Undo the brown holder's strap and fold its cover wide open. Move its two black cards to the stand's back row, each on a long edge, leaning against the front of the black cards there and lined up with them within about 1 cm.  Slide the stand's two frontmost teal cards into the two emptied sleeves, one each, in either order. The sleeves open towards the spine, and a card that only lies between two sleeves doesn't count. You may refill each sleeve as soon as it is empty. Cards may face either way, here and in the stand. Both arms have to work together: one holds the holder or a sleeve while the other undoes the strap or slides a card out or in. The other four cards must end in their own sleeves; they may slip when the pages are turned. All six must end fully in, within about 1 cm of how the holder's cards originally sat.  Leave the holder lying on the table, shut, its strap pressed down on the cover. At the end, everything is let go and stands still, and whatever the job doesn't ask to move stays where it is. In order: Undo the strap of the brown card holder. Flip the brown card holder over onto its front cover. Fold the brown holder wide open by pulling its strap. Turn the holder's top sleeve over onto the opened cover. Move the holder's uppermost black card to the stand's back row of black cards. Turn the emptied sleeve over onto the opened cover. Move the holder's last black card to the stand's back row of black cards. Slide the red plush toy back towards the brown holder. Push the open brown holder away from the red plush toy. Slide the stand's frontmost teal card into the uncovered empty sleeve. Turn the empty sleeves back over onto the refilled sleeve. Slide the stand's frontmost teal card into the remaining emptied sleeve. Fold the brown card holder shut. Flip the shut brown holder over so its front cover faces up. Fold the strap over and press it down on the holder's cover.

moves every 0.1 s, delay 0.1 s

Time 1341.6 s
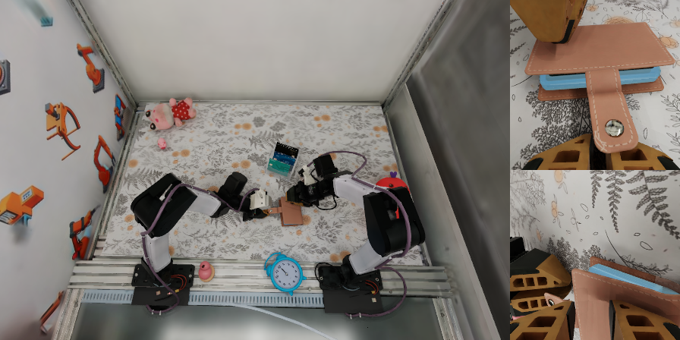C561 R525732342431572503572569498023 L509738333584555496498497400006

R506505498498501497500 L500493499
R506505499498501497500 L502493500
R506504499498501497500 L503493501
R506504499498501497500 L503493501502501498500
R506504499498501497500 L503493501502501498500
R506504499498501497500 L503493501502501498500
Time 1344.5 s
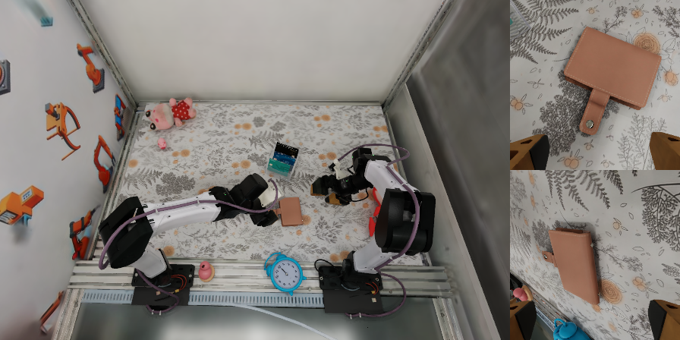C561 R554721342434575499575566492076 L510719330553582523550492414065

R531475504505496506517 L512507503490478507505
R528476504505497505509 L512506503492481506500
R516480503505497504500 L513507502491479507500
R503484499505497503500 L511509500489477508500
R500487500504498503500 L515510501488474509507
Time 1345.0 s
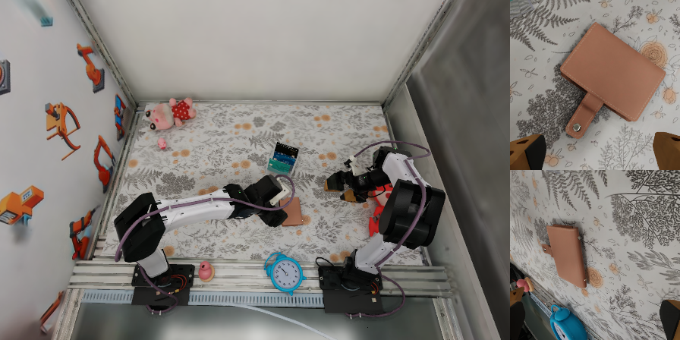C561 R562718342431573499573569495092 L515720330542588524567488427069

R500488503504499502500 L514511499487472510507
R500488504504500502500 L512512498487472511507
R501488505504500502500 L510513496487471512500
R501488505504500502500 L508514495486472513506
R501488505504501502500 L507515494486472513500
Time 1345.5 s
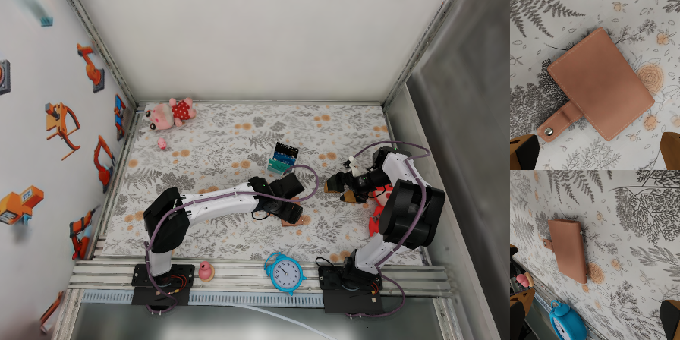C561 R562718342431572497572569496092 L523721330528594519586485452081

R501488506504501502500 L506516494486472514505
R501488506504501502500 L505516492486472514500
R501488506504501502500 L504517491486474514506
R501488506504501502500 L501517489487477513500
R501488507504501502500 L499517487488480513500
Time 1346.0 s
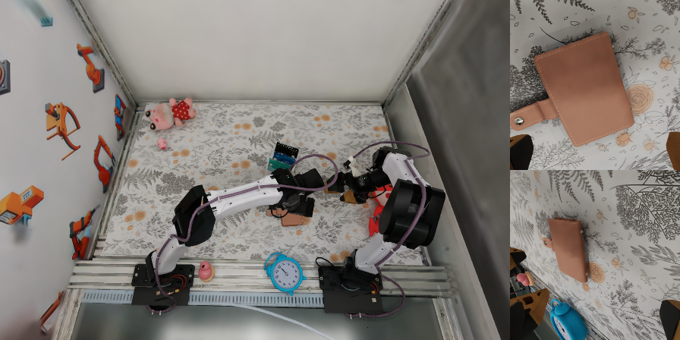C561 R562718341431572497572569496092 L529722332514598512598488481089

R501488507505501502500 L498516486488482512500
R501490506504501502500 L499515486488483511500
R501491505504501502500 L499516486488484511500
R501491505503501502500 L498516487490486511500
R500491505503502502500 L495517487492490510500
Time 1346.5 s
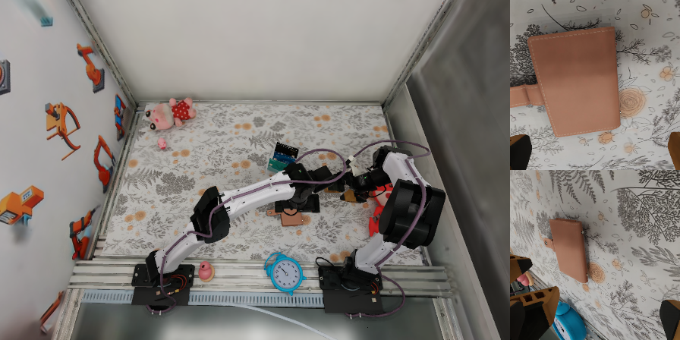C561 R562717342431572497572569497092 L533723331507600504600493500089

R501491505503502502500 L491516488494493509500
R501491505503502502500 L491514489495495508500
R501491505503502502500 L494514491496497507500
R501491505503502502500 L496514492497498506500
R500491505503502502500 L497514493497498506500
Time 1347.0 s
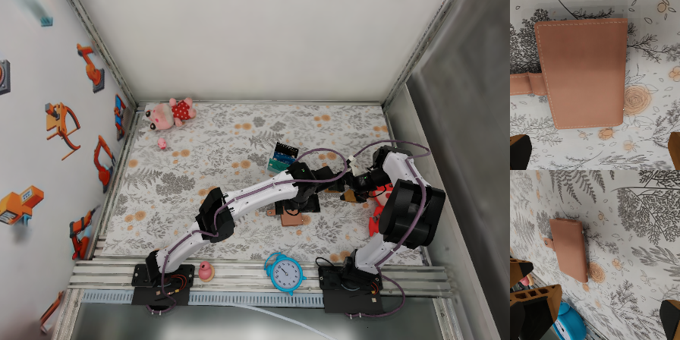C561 R563717342431572498572569497092 L531723330504600502600496505089

R500492504503501502500 L497514493497498506500
R499493503503501502500 L497514493497498506500
R498493503503501502500 L497515493497498506500
R498493503503501502500 L497515493497498506500
R498493503503501501500 L497515493497498505500
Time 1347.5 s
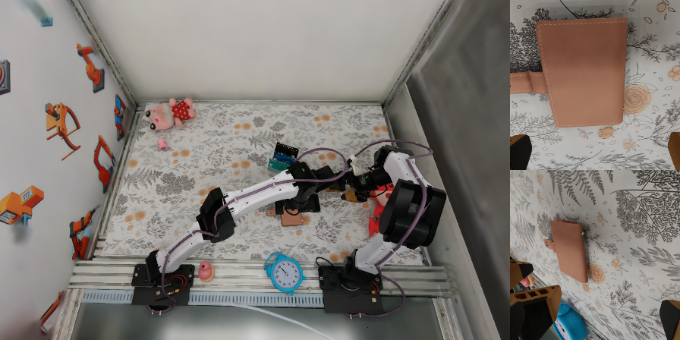C561 R563716342431572498572569496092 L531723330504600501600496505089

R498493503503501501500 L497515493497498505500
R498493503503501501500 L497515493497498505500
R498493503503501501500 L497515493498498505500
R498493503503501501500 L497515493498499505500
R498494503 L496515493498499506500
R499494503 L496515493498499506500
R499495502 L497515493498499505500
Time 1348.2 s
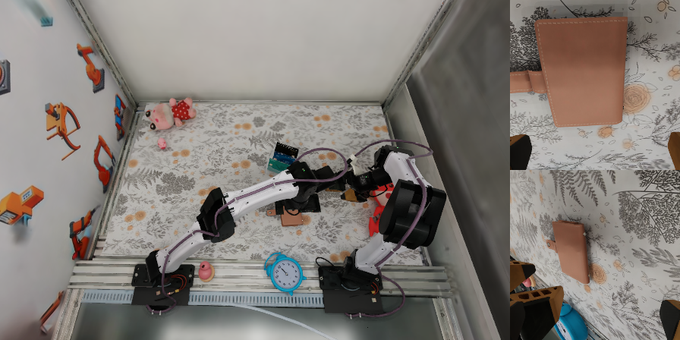C561 R563716343430571499571570497092 L531723330504600501600496505089

R500496502 L497515493498499505500
R500496502 L497515493497499505500
R500496502 L497516493497499505500
R500496502 L497515493498499505500
R500496502 L496515493498499506500
R500497501 L496515493498499506500
R500498501 L496515493498499505500
L497515493498499505500
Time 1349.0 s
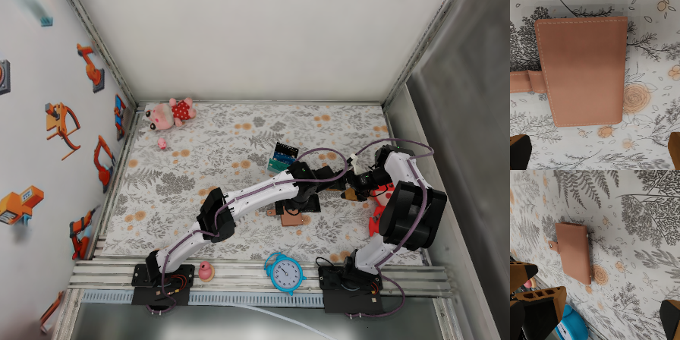C561 R563715343430572501572570498092 L531723330504600501600496505089

L497515493498499505500
L498514494498499505500
L498514494498499505500
L498513494498499505500
L498514494498499505500
L498514494498499505500
L498513494498499505500
L498513494498499505500
L498513494498499505500
L498513494498499505500
L498513494498499505500
L497513494498499504500
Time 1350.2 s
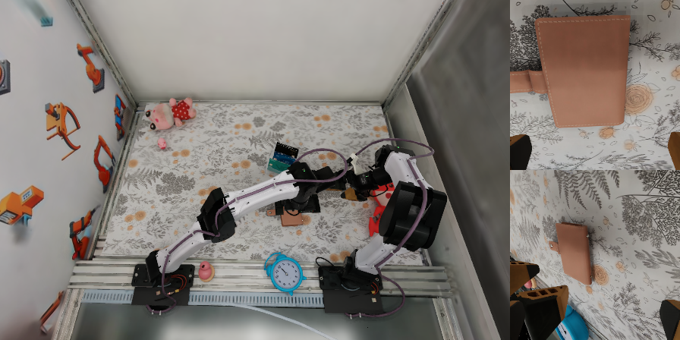C561 R563715343430571501571570498092 L531725329502600500600498506089

L497509495498499503500
L498504497
L497504498
L497504498
L497504498
L497504498
L497504498
L497504498
L497504498
L497504498
L497504498
L497503499
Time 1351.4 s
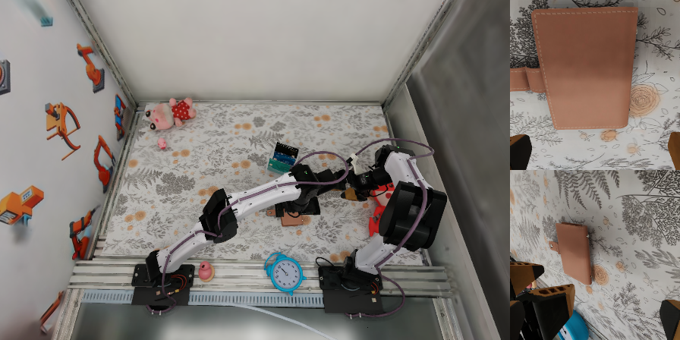C561 R563715343430571501571570498092 L531727328500600499600500506089

L499502499
hold
hold
L498506498
L497510496
L498511496
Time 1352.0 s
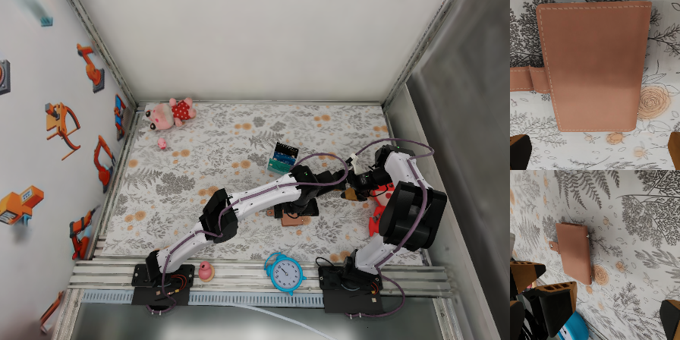C561 R563715343430571501571570498092 L528731326494600497600506506089

L507499500503500495500
L513491504504500492500
L513492505504500492500
L513494505504500492500
L512497505504500492500
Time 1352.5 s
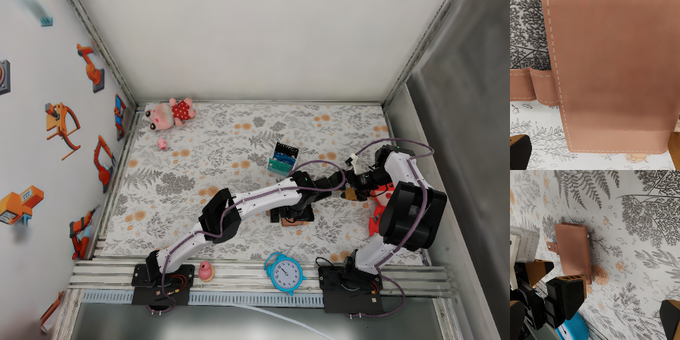C561 R563715343430572501571570498092 L526735325492600496599508507089

L512500505504500493500
L512499504503500493500
L512499504503500494500
L512499504503500494500
L511499504503500494500
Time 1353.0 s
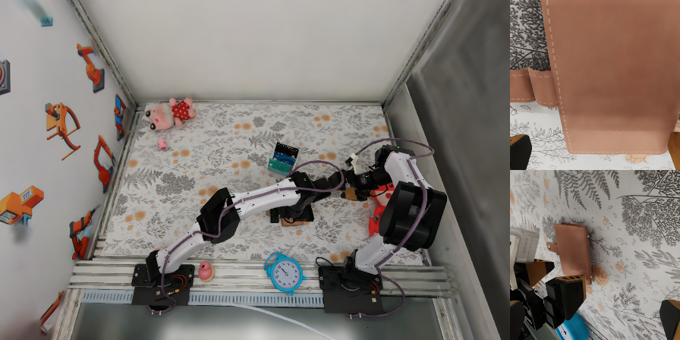C561 R563715343430572501572570498092 L526735325494600496600507507089

L511499504503500494500
L511499504503500494500
L511498504503500494500
L511498504502500495500
L510498504502500495500
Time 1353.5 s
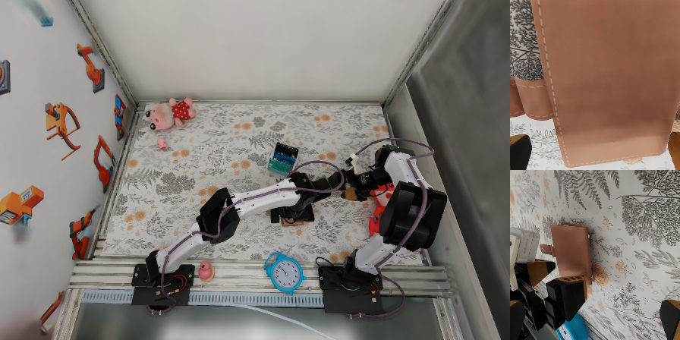C561 R563715343430572501572570498092 L527735325495600497600505507089

L508497504502500496500
L508497504502500496500
L508497504502500496500
L508497504502500496500
L508497504502500496500
